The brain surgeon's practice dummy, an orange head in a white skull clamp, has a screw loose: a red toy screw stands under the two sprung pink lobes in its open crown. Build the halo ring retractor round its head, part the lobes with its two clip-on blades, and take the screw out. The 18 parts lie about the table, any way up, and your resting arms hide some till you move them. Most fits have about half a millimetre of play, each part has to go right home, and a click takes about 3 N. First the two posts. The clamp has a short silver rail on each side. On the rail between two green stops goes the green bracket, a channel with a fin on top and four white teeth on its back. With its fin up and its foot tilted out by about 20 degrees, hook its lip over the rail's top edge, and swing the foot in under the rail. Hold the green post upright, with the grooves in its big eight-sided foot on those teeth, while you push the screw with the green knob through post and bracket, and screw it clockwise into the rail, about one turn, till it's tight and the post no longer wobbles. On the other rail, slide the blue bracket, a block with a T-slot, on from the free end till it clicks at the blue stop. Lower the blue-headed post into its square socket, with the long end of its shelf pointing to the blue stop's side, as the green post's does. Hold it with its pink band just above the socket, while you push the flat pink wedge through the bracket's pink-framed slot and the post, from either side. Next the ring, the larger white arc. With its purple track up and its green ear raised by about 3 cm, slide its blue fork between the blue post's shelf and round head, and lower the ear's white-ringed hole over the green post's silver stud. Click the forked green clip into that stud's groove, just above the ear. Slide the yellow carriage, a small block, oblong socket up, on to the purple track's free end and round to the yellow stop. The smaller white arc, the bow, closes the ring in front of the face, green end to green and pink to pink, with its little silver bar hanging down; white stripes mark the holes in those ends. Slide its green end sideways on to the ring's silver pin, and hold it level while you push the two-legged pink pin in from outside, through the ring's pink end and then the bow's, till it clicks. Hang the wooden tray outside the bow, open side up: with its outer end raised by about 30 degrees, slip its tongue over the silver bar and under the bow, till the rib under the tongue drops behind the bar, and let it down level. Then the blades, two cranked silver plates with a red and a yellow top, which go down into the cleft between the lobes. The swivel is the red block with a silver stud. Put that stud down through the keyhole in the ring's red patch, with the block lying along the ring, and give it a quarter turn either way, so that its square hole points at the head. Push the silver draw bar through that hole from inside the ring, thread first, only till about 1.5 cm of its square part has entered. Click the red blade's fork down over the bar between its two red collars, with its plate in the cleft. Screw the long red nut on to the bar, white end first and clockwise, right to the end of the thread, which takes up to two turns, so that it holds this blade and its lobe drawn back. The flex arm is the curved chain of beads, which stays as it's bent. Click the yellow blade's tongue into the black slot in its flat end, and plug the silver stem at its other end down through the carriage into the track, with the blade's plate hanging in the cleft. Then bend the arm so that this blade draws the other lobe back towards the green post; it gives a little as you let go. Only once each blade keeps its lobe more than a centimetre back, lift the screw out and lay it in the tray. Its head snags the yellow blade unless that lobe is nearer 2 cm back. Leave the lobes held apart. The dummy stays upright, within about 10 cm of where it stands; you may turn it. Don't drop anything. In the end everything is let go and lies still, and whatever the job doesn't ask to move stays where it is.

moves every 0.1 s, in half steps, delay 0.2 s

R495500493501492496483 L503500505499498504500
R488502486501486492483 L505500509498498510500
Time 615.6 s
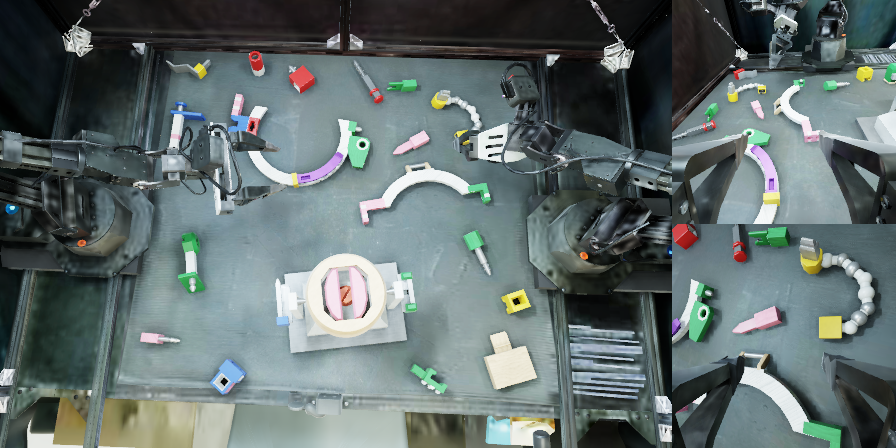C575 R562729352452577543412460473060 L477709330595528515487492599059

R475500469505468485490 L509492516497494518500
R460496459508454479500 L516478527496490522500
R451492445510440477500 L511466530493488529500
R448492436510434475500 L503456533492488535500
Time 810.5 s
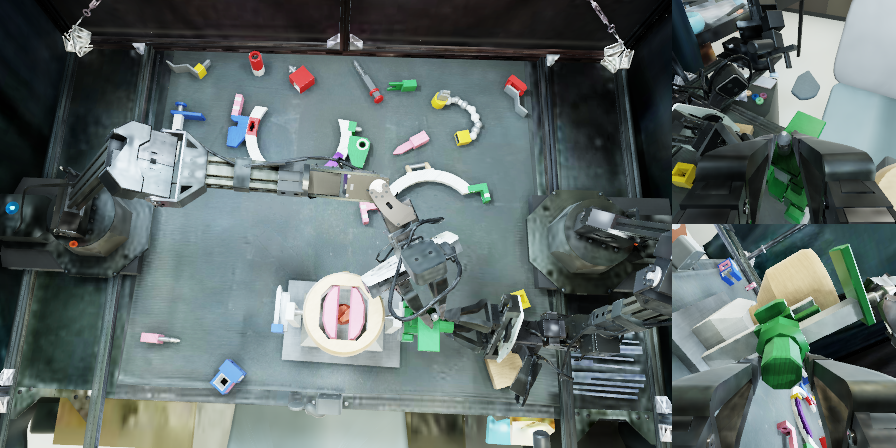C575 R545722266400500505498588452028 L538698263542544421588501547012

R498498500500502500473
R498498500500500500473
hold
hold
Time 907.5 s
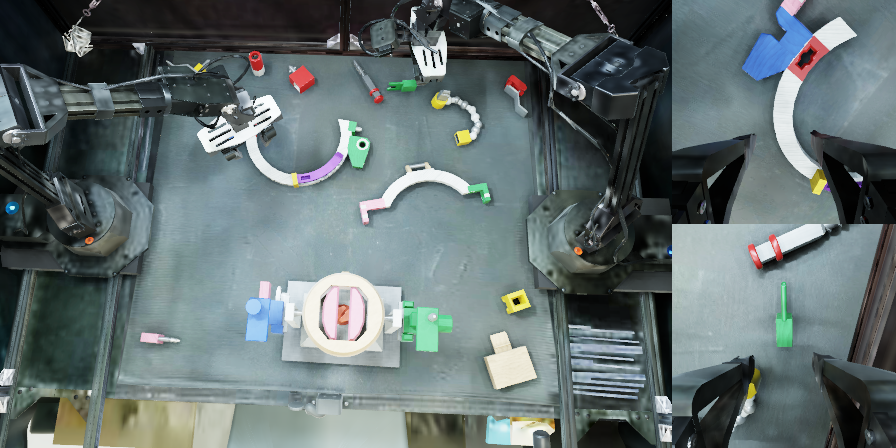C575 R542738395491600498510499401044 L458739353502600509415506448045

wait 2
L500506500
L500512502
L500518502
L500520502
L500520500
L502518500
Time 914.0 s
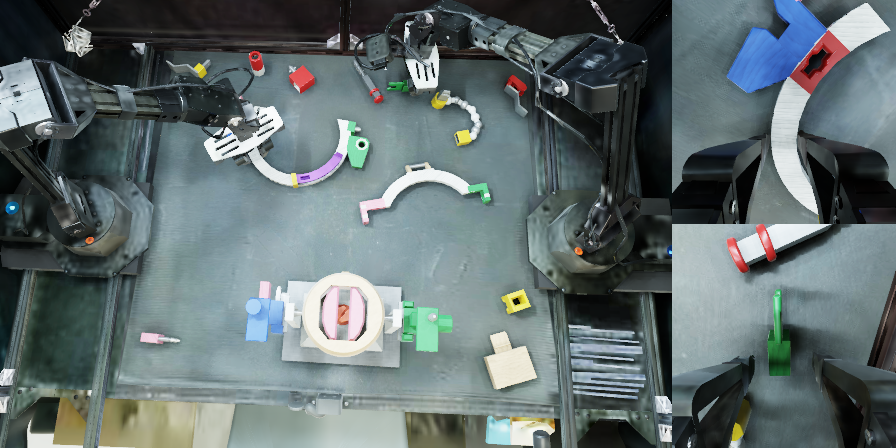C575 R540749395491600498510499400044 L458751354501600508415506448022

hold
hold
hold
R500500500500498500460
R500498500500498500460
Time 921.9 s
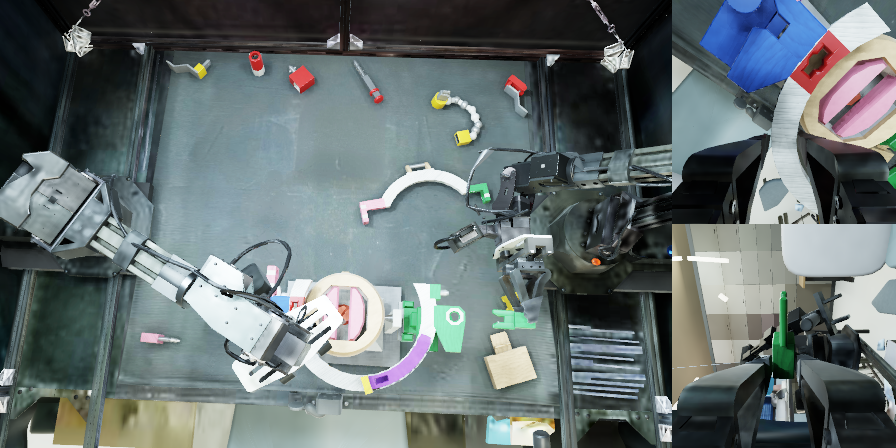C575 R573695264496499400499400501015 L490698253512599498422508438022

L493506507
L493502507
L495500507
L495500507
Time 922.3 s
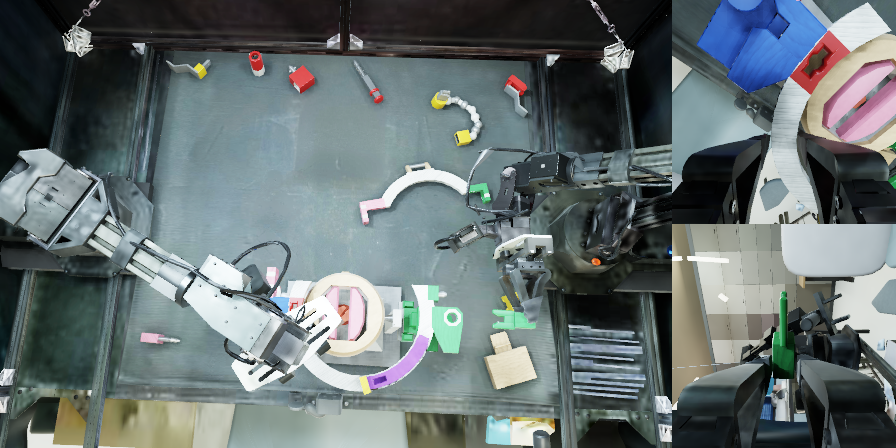C575 R573695264496499400499400501015 L489699253512599497422508438022

L495502507
L495502507
L495500505
L495500505
L495500507
L495500507
L495500507
L495500507
L495500507
L497500506
L499498504
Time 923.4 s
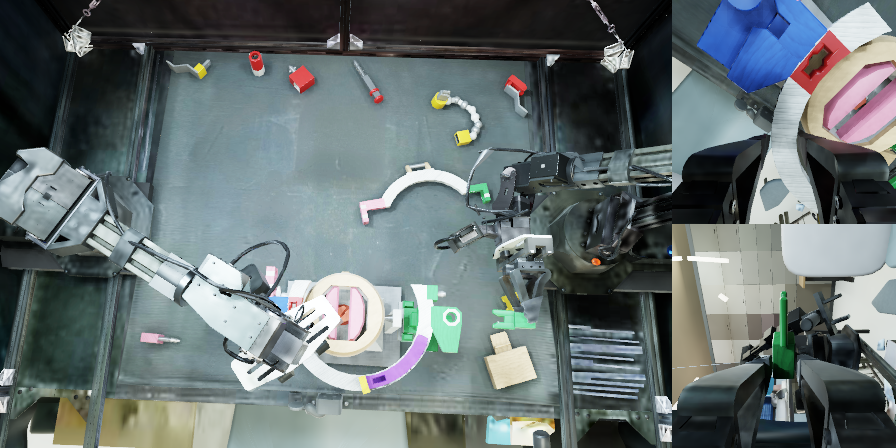C575 R573695264496499400499400501015 L489700254512599497422508438022

hold
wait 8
L494500501498500498490
L488502500
L488502500
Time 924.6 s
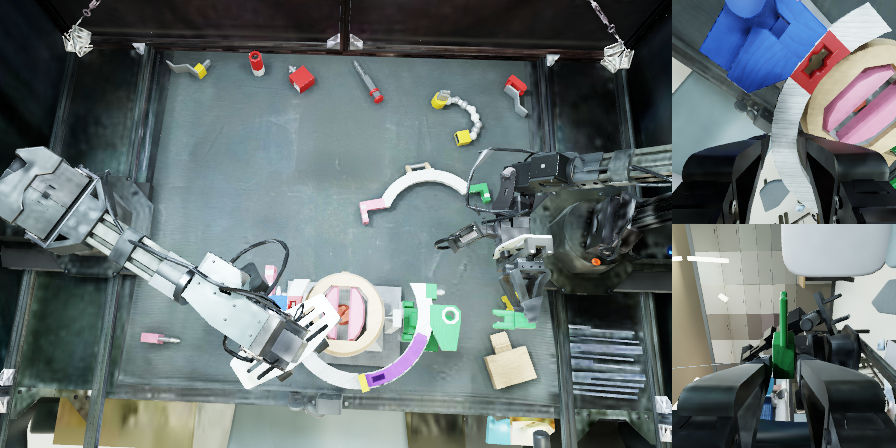C575 R573695264496499400499400501015 L488700254512599497422508438022

L486504498
L484504497
L485504495
L483502495
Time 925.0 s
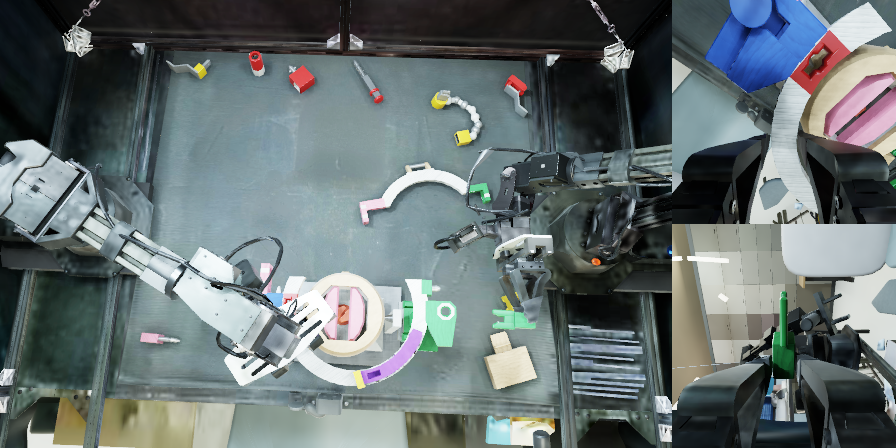C575 R573695264496499400499400501015 L487699255513599497423508437022

L481504495
L479502492
L477502490
L483502491
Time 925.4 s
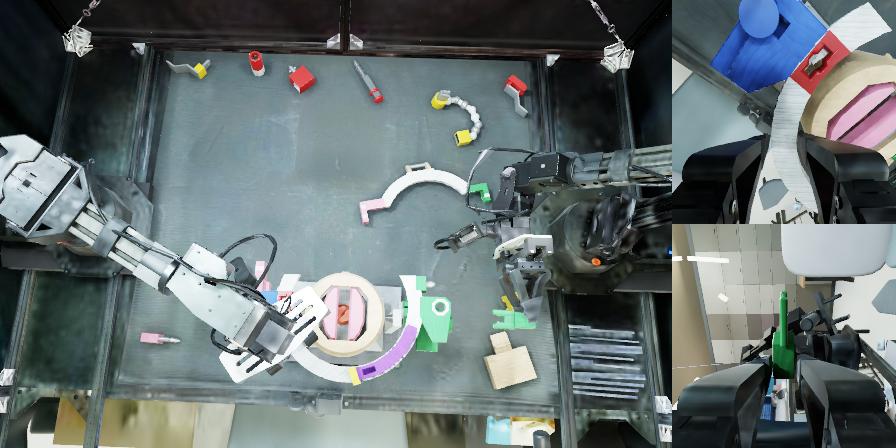C575 R573695264496499400499400501015 L485699256514599496423508437022

L489504494
L493504495
L495506495
L495506495
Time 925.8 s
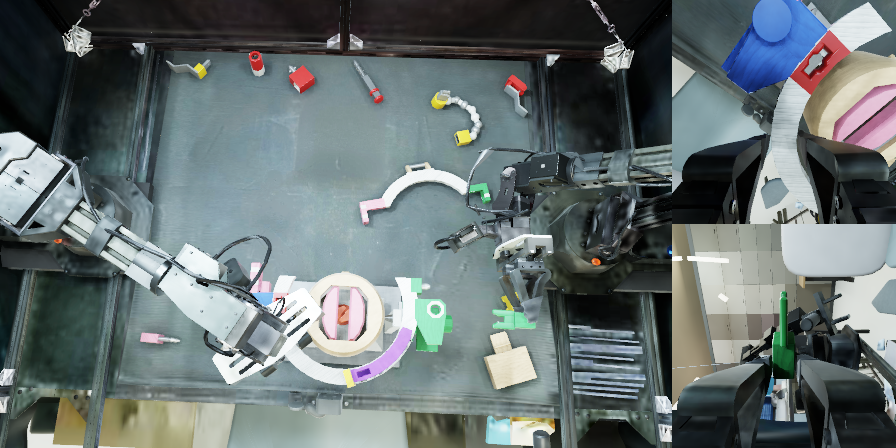C575 R573695264496499400499400501015 L483699255513599496423508437022

L495506495
L495504495
L495504495
L495504495
L497502495
L497502495
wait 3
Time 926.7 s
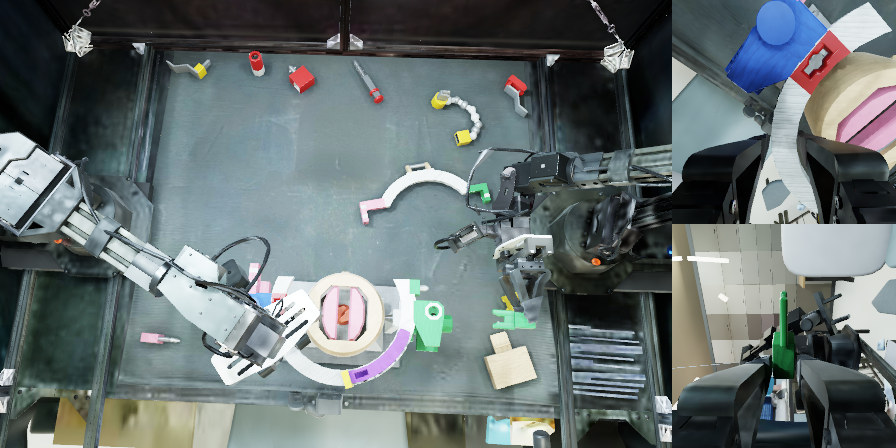C575 R573695264496499400499400501015 L482700255513599497422508438022

hold
L503502496
L505504495498502502490
L505504497
L505504497
L506504499
L506504499
L504504499
L504504499
L504504499
L504504499
L504504499
L506504499
L506504499
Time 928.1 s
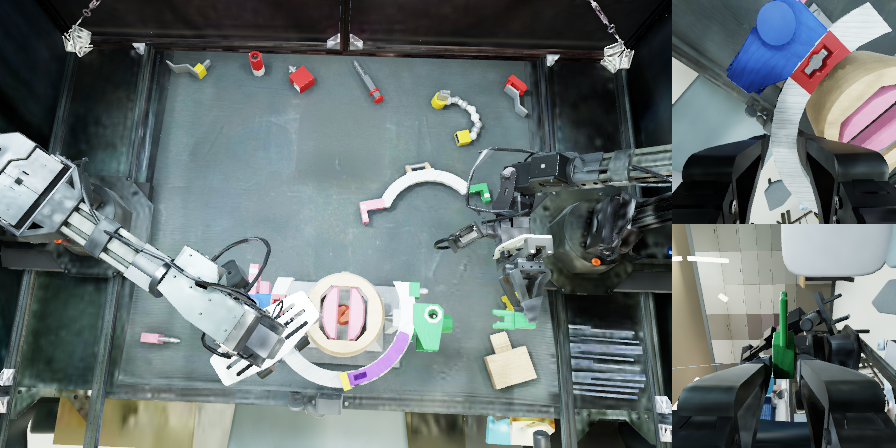C575 R573695264496499400499400501015 L482700255513599496422508438022

L506504499
L506504499
L506504501
L504502499
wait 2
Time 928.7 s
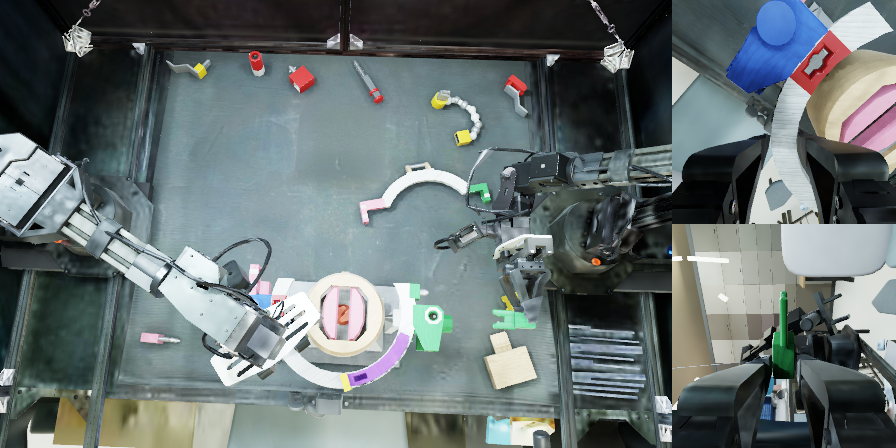C575 R573695264496499400499400501015 L482700254512599496422507438022

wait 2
L504504503499498506490
L506508503498498512490
L503510505499500516490
L501512504501500518490
L501510506500500512490
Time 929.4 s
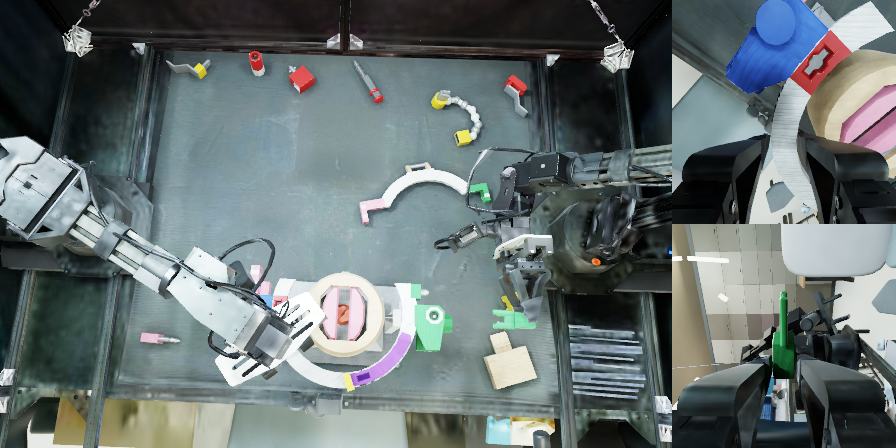C575 R573695264496499400499400501015 L483701254508600495422503438022

L501510506501500508490
L501508506
L499502504
L501502504
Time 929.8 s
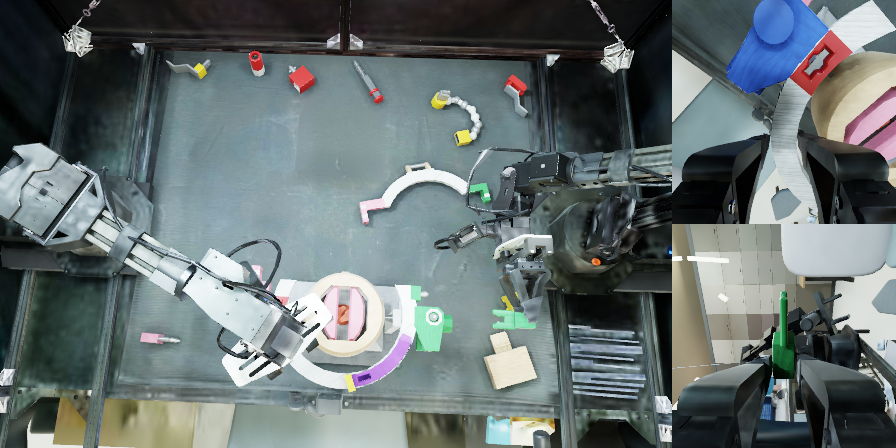C575 R573695264496499400499400501015 L483702254503600495421499438022

L501502504
L499504504
L499502504
L499502504
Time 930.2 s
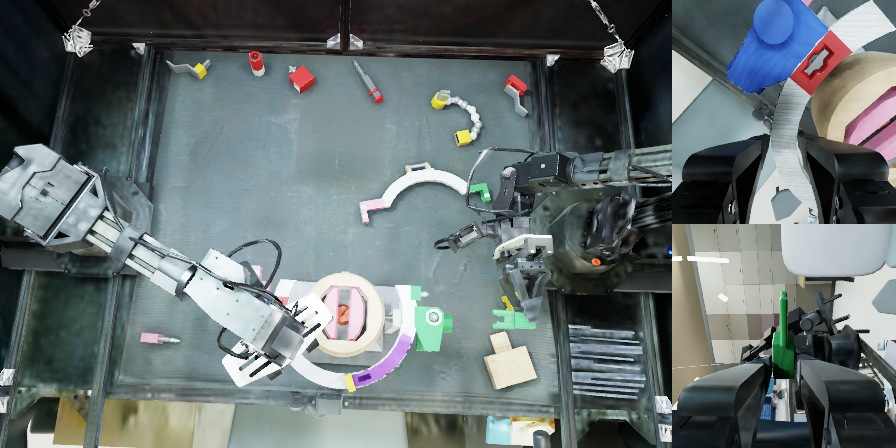C575 R573695264496499400499400501015 L483702254502600495421498438022

L499502504
L499502504
L499502504
L501502504
L501502504
L501502504
L501502504
L501502504
L501502504
L501502504
L501502504
L501502504
L501502504
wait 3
L499502504
L499502504
L497500504
L495500503
L495500503
L495500505
L495500503
L495500503
L495500503
L495500503
L495500503
L495500503
L495500503500500500514
L495500503500500500511
L497498504500500500509
L495494495
L493494495
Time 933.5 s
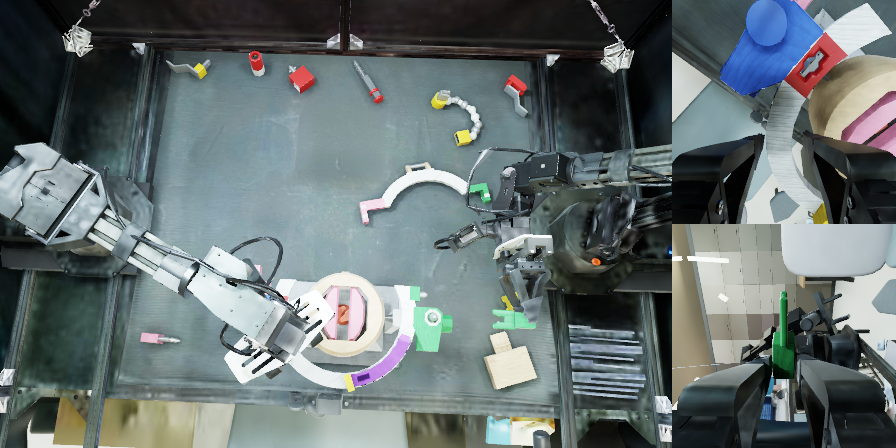C575 R573695264496499400499400501015 L484702255502600495422498438032

L493496495
L493494495
L493494495
L493494495
L493494495
L493494495
L495494493
L495494493
L497494495
L497494495
L497494495
L497494495
L497494495
L497494495
L497494495
L497494495
L497494493
L497496493
L499498496
L499498496
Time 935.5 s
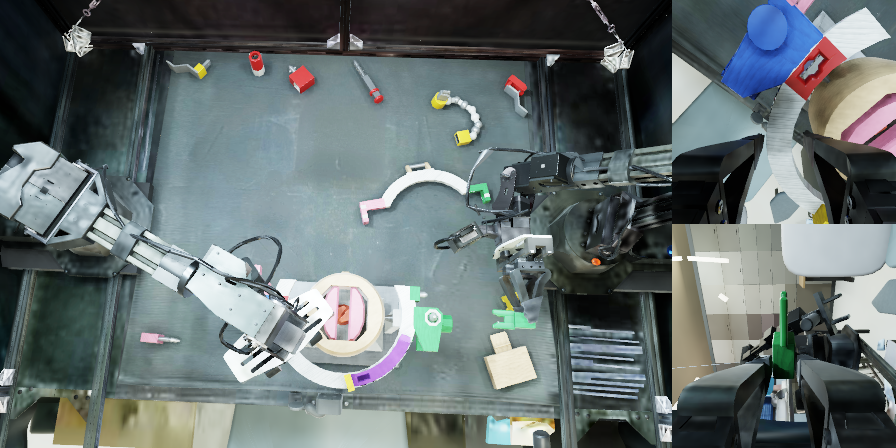C575 R573695264496499400499400501015 L483702255502600495422498438032

L499498496
L499498496
L499498496
L499498496
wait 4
R494500501 L502494500
R487500502 L500488500
R471500503502500500490 L500466502
R457500503504500501490 L502442502
R443500502 L501424531499514494500
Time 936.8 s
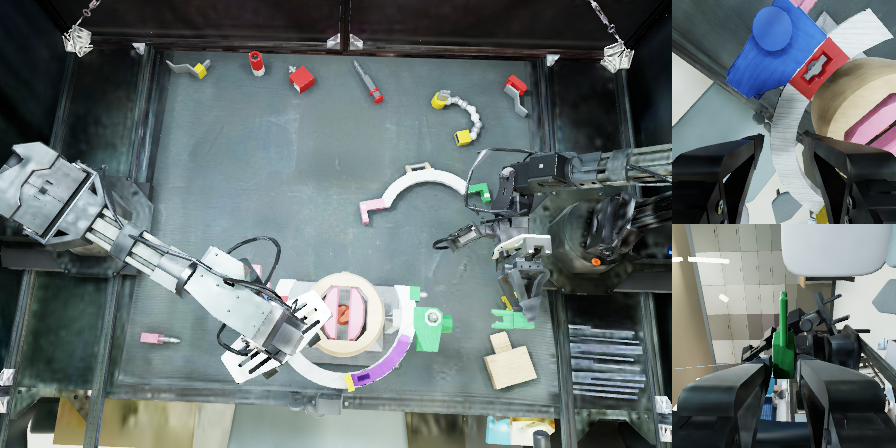C575 R571695264496500400498400501015 L482701255501600495421498438032

R437500503504500501490 L500420559499530492500
R439500502506500503490 L496426597500548488500
R443498500 L495436627503558484500
R458498499 L482450639505562483500
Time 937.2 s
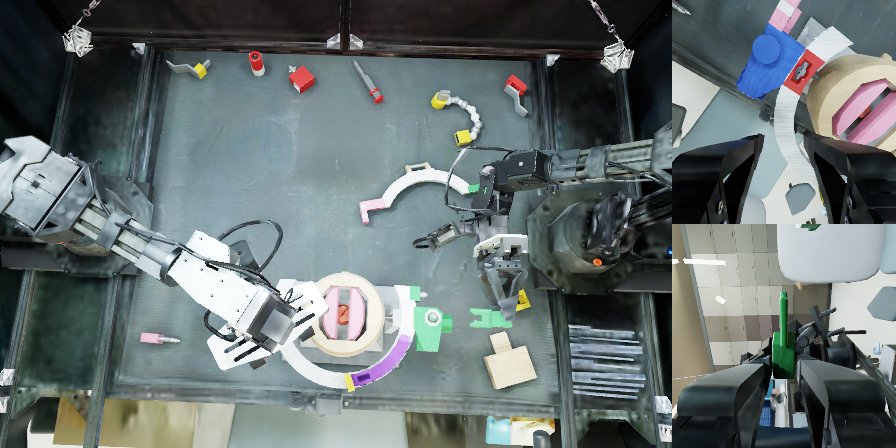C575 R563696265496502400497400498015 L481690260503600494413500451032

R468498499 L473466637509564485500
R480498501 L463474632511564486500
R488496500 L456480624513564486500
R492496501 L449488619515564486500
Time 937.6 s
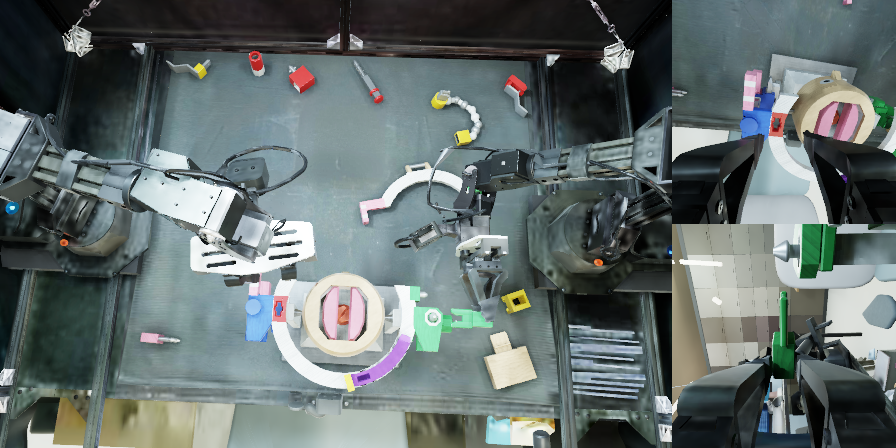C575 R557696264496503400498400497015 L477679284512599493401512498032

R494496501 L444490616516564487500
R494496501 L439498609520564487500
R494496501 L435504605522562488500
R494496501 L433510596524562490500
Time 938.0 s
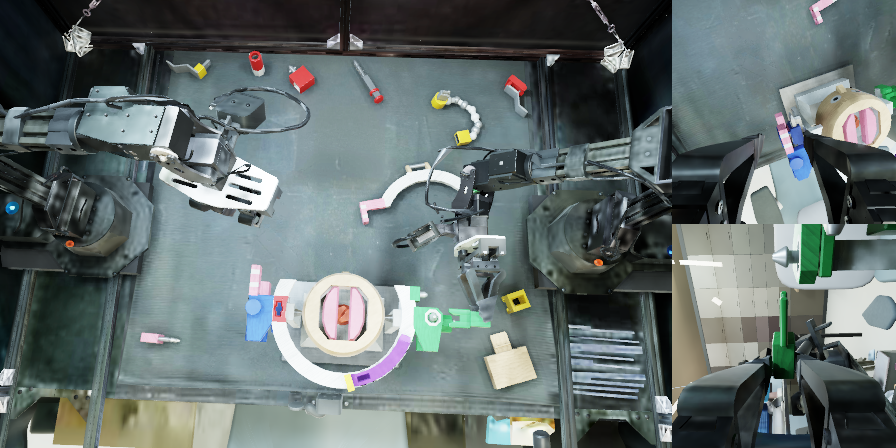C575 R556696265496503400498400497015 L468675301519598495409520536032

R494496501 L430514591528562493500
R496496499 L429520585529562495500
R496498499 L428524577529560495500
L436526566529554497500
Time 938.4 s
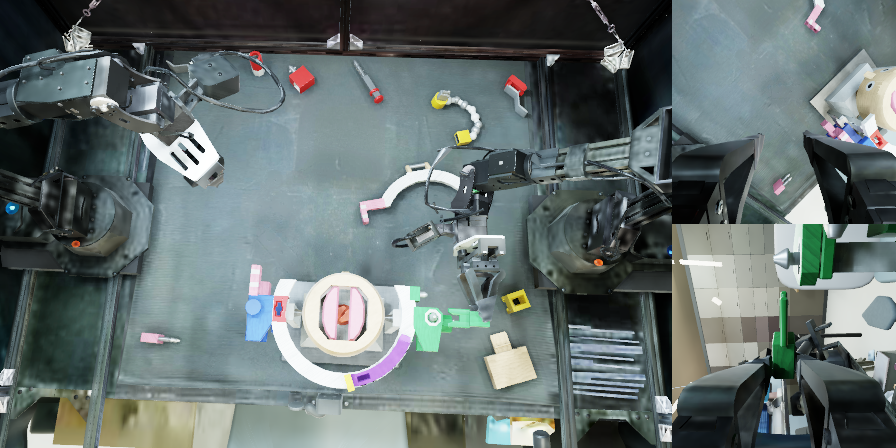C575 R556696265496503400498400497015 L455674316527596500435519574032

L441528559527548498500
L460526542520536501500
L474524532514524502500
L493518517505512505500
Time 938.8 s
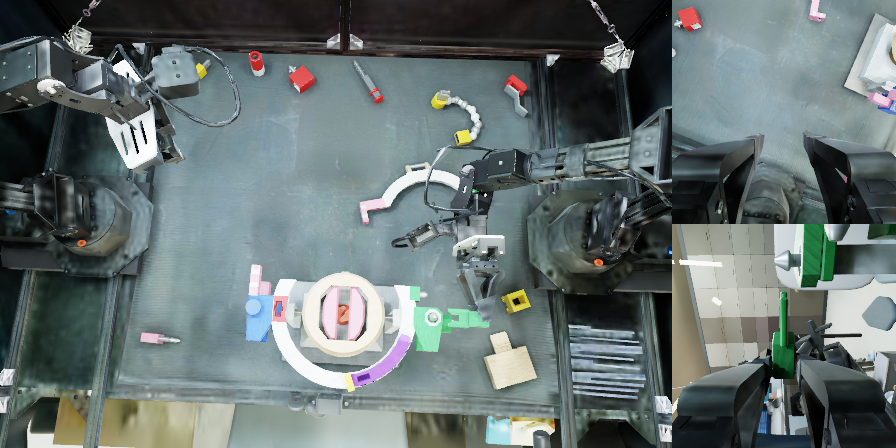C575 R556696265496503400498400497015 L441676327533594507469505595032

L504516511
L509514508
L511512508
L511512508
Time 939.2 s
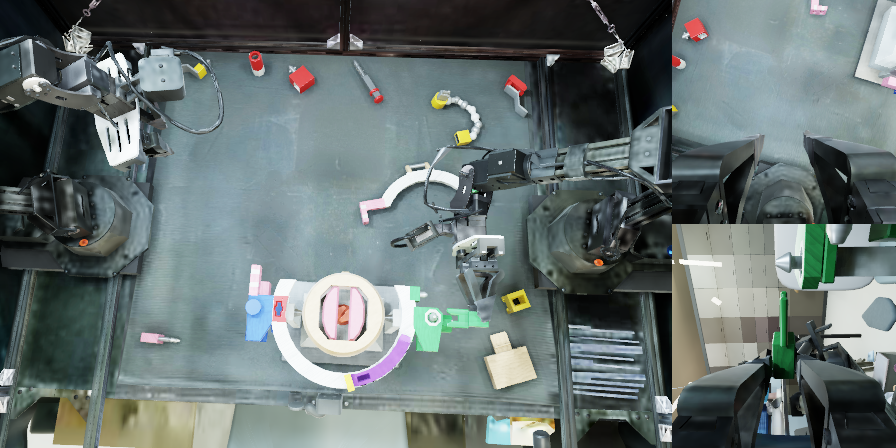C575 R556696264496503400499400497015 L439677328534594508474502597032

L511512508
L511512508
L511512508
L509510506
L507508505
L507508505
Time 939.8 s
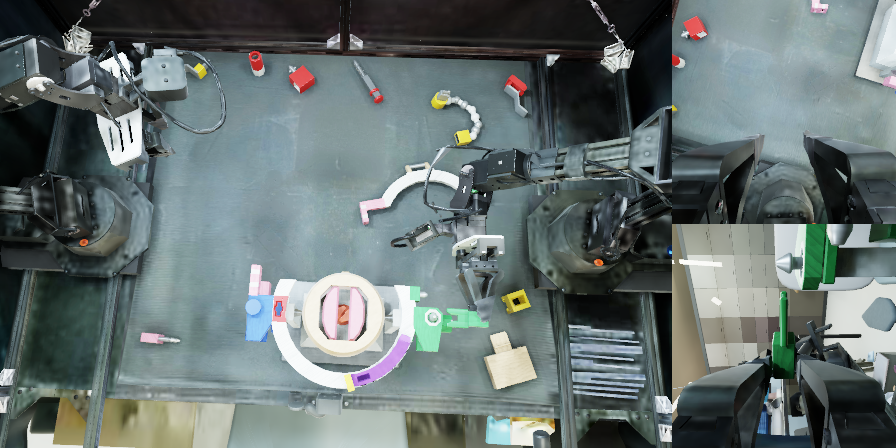C575 R556696264496503400499400497015 L439678328533594507474502597032

L507508505
L507508505
L507508505
L508506503
L506504503
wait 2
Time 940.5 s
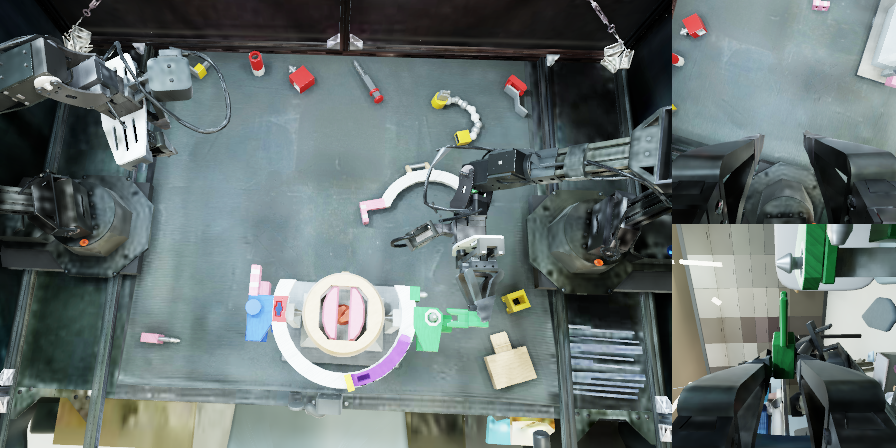C575 R556696265496503400499400497015 L440679329532595507474502596032

hold
R494502501
R490502500502498500490
R486504500
R488506500
R490508500
R490510500
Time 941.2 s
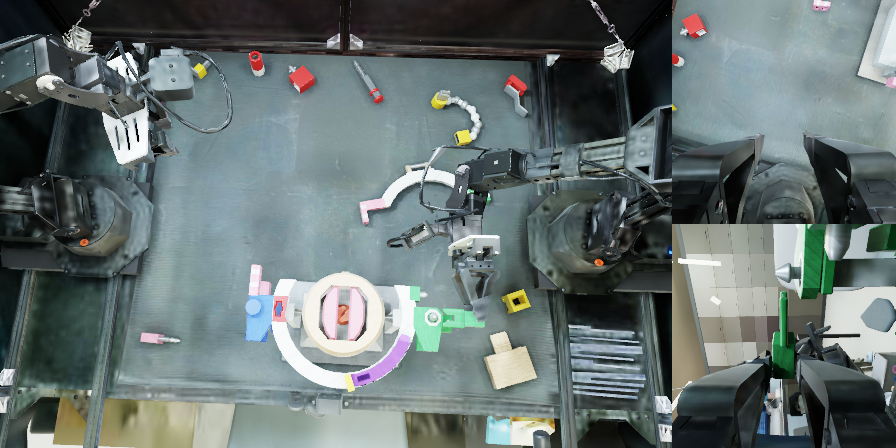C575 R554696265497504400499400496015 L440679329532595507474502596032

R494510499
R496508499
R498506500
R498506500499498504490
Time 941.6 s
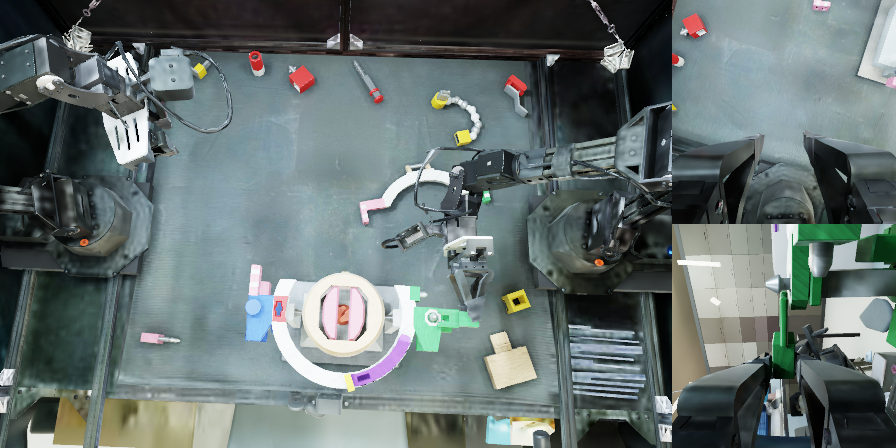C575 R552698265497504400498400496015 L440679329532595507474502596032

R498506500
R500500500500500500490
hold
hold
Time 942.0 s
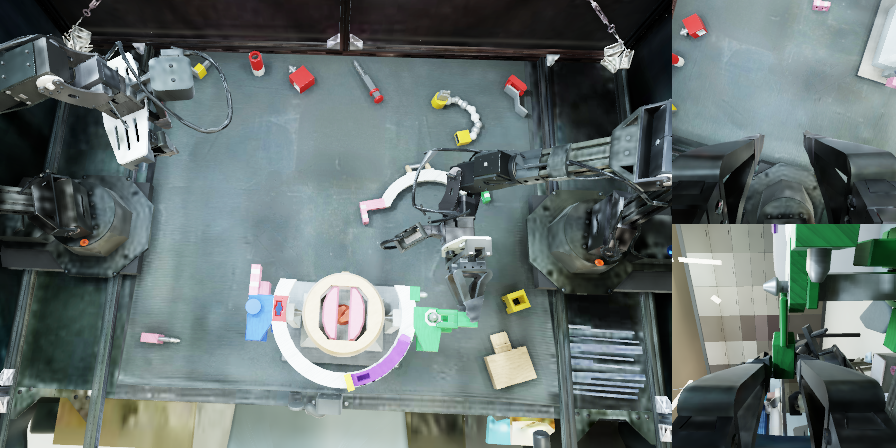C575 R552698265497503400499400497015 L440679329532595507474502596032

hold
R496500501
R494498501
R489498502
R487500502
R486500502
R486500500
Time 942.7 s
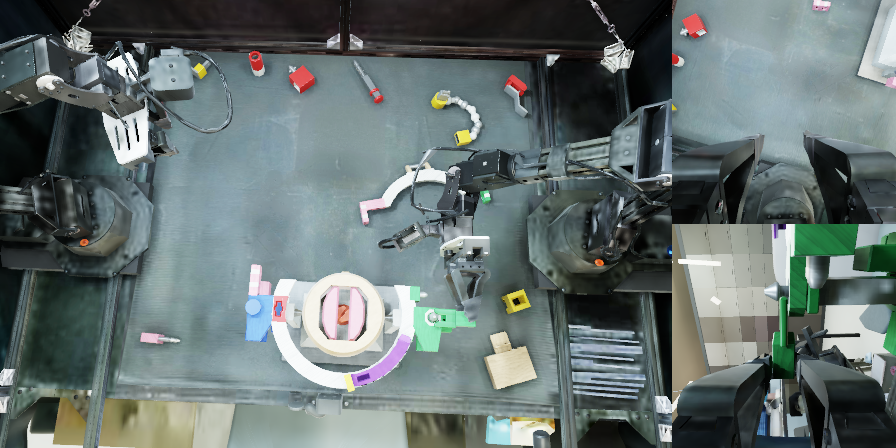C575 R551698265497503400499400497015 L440679329532595507474502596032

R486500500
R484500499
R484500501
R482498501
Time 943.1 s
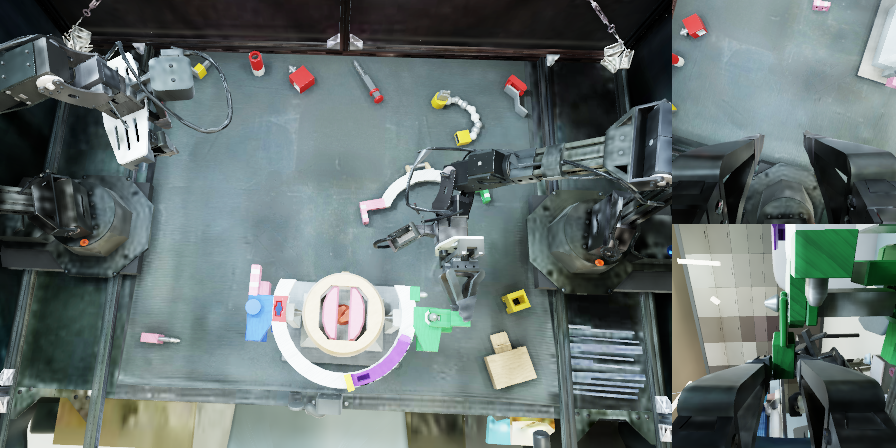C575 R549698265497504400499400496015 L440679329532595507474502596032

R482500501
R484500501
R486500500
R500500500500500500490
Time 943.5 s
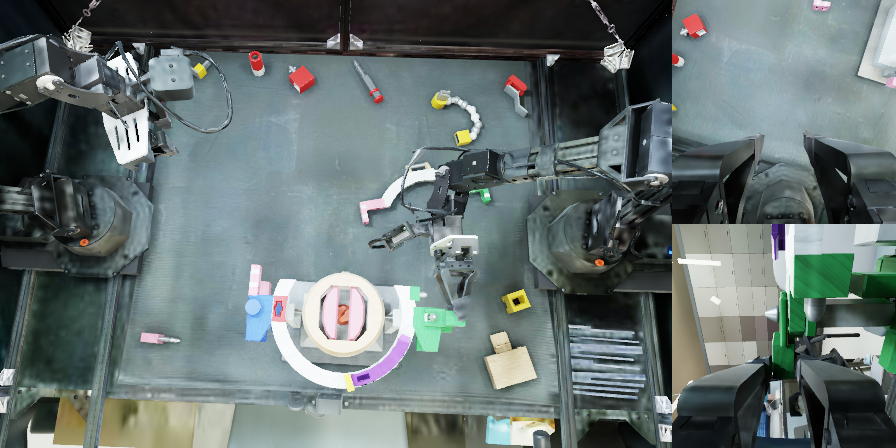C575 R547698265498503400498400497015 L440679329532595507474502596032

hold
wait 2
R500500500500500500514
R500500500500500500513
R500500500500500500511
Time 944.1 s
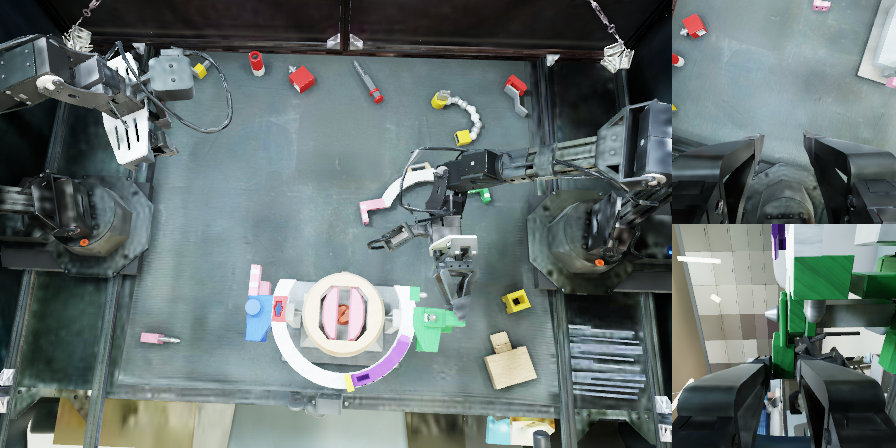C575 R547698265499503400498400497016 L440679329532595507474502596032

hold
hold
hold
hold
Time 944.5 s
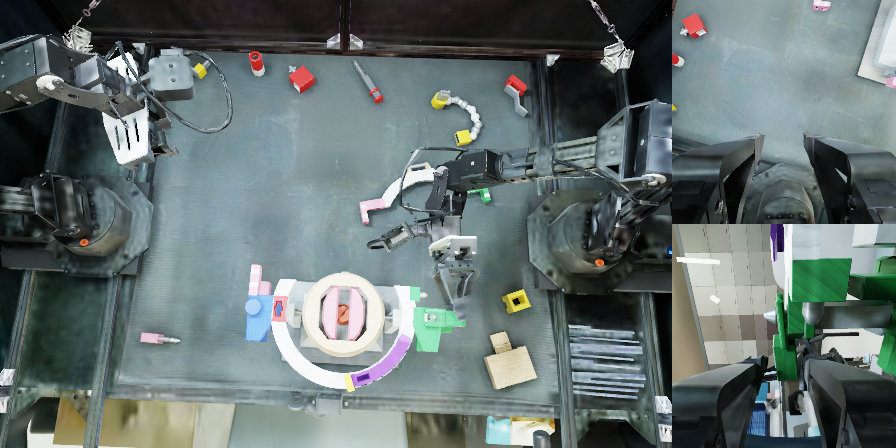C575 R547698265498504400498400496027 L440679329532595507474502596032

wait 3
R501500506
R500500510
R500498535
R498498557
R506502558504496511532
R518506548508488522532
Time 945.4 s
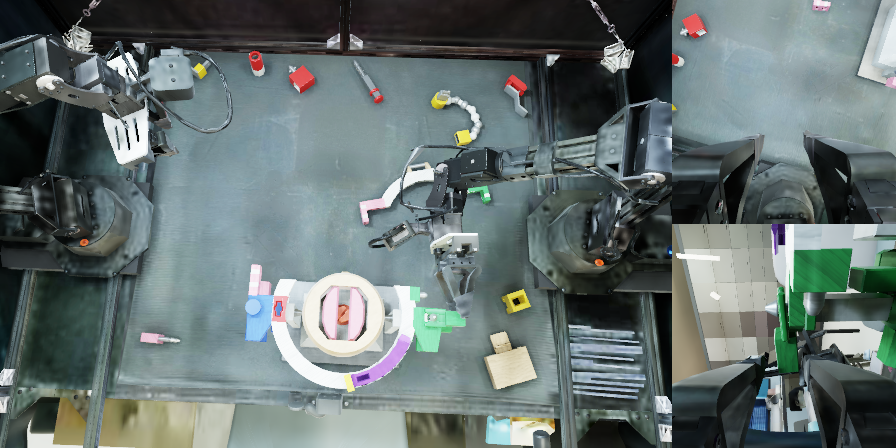C575 R548698267500503400498400497027 L440679329532595507474502596032

R537512522515474541520
R548516504519466554500
R555518497518460560500
R558516494518454562500
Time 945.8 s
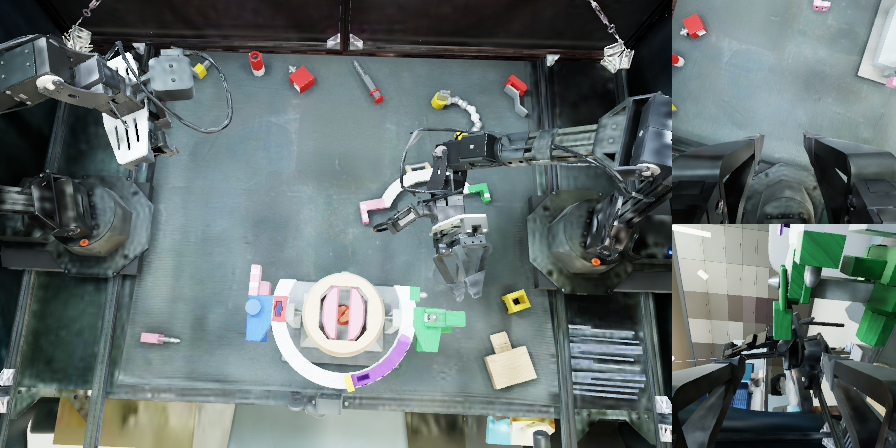C575 R553700274510511401519402491058 L440679329532595507474502596032

R555518497516452562500
R555516501514450561500
R551516509512448559500
R547516512510446559500
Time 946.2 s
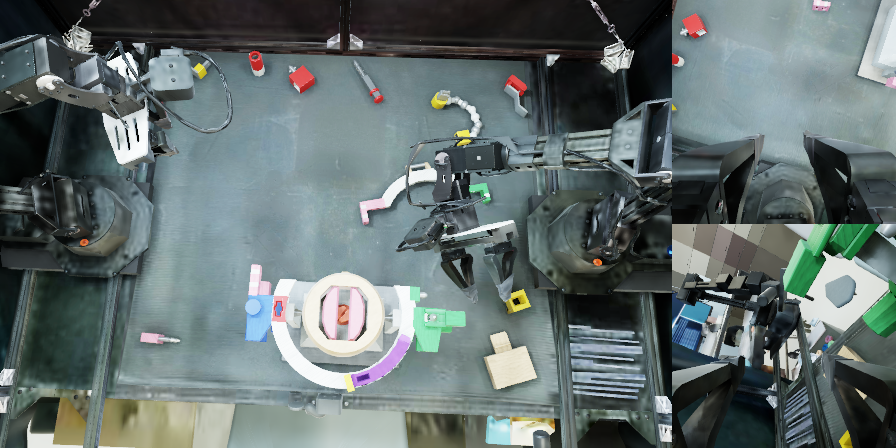C575 R563704274530527409556417494058 L440679329532595507474502596032

R542520515509446554500
R540522515507444552500
R539528511507442552500
R539534507509440552500
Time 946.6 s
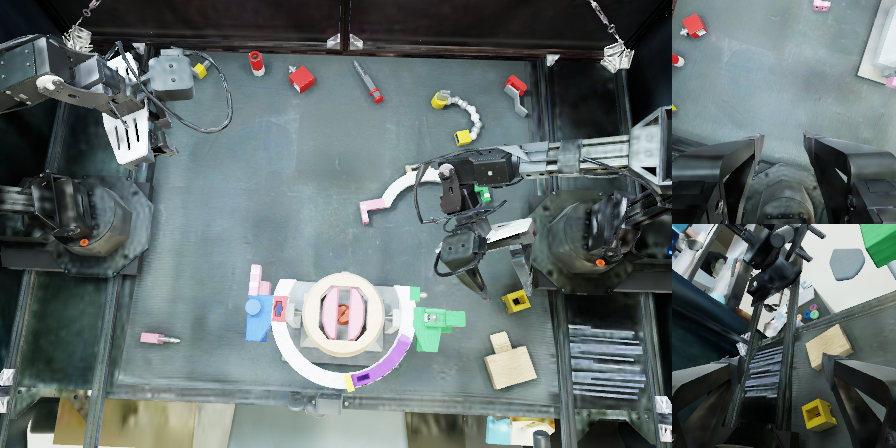C575 R571707276544541421578438511058 L440679329532595507474502596032

R536542504510438548500
R536548500510438546500
R536550500507436542500
R532546503507434542500
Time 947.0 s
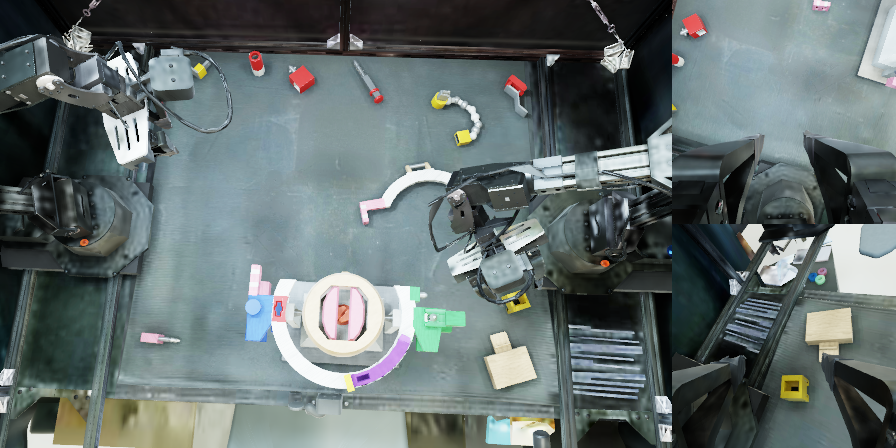C575 R577713277554560441584463540058 L440679329532595507474502596032

R527544507506434538500
R521542508504434537500
R517538509502432535500
R513534508500432535500
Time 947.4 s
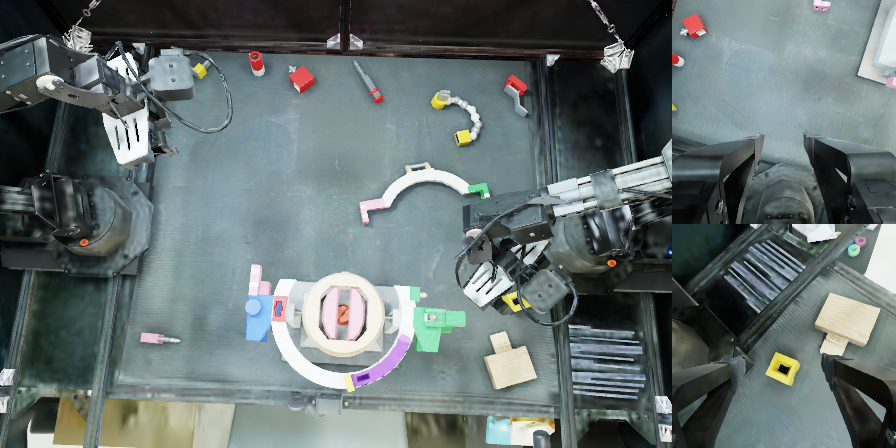C575 R581721277555577468565484574058 L440679329532595507474502596032

R509532510500432535500
R505530509501432533500
R501526506501430531500
R499524506499428530500
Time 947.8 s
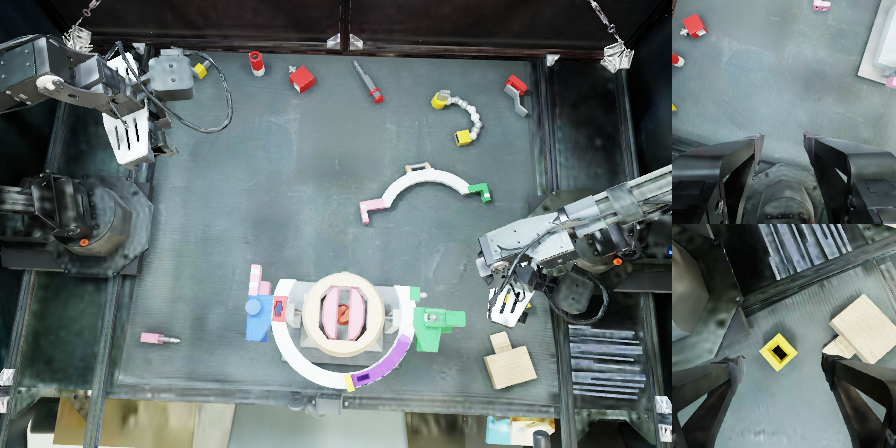C575 R582725278548587486536496593058 L440679329532595507474502596032

R495522503499428528500
R494520501500430526500
R496530499501444520500
R502538502501458516500
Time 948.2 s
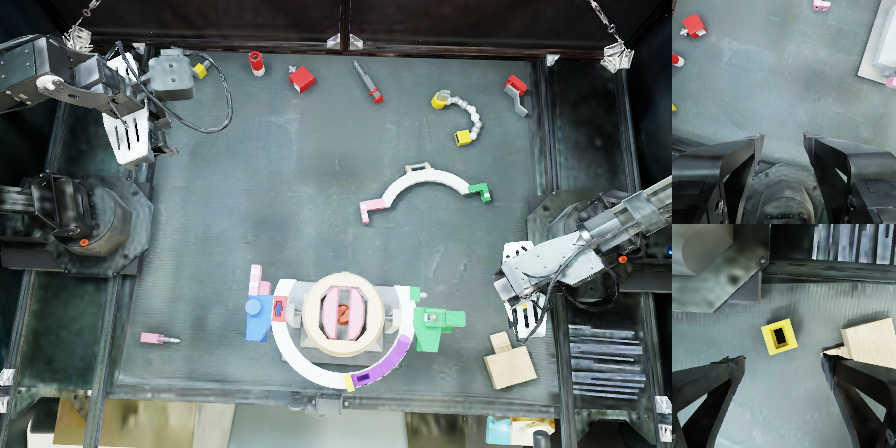C575 R581729277531595503487501599058 L440679329532595507474502596032

R505540505503478509500
R509536508502490502500
R507526507
R505516507
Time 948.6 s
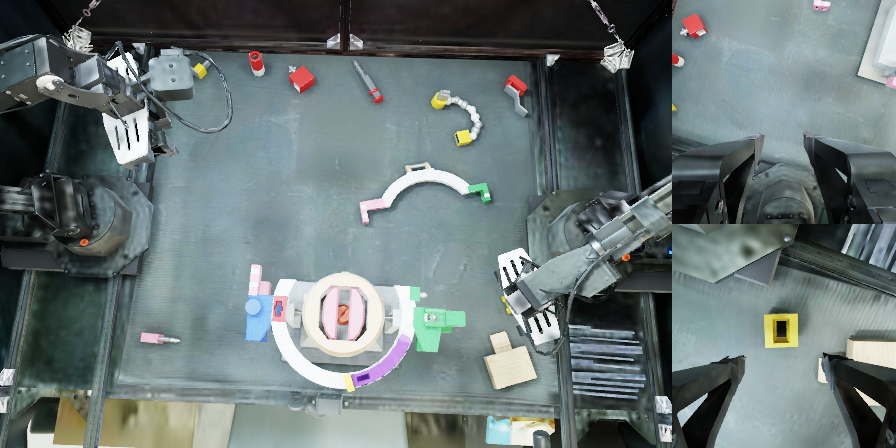C575 R581734277523597507470500595058 L440679329532595507474502596032

R505510507
R505508507
R505508507
R503508507
